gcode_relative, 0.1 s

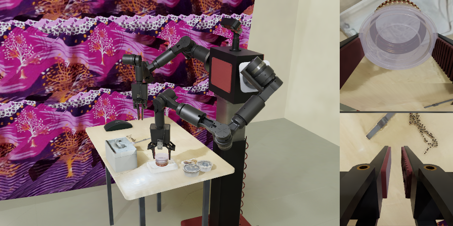R 438 -223 138, 0 0 -100, 91 -43 0, 12. L 438 186 60, -14 -32 -94, 90 -43 0, 72. Camera 939 1675 880, -32 -88 -34, -94 34 0

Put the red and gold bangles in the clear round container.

T1 G91 G1 X0.0 Y0.0 Z0.0 A0.0 B0.0 C0.0 S13.7
T2 G91 G1 X0.0 Y0.0 Z0.0 A0.0 B0.0 C0.0 S70.0
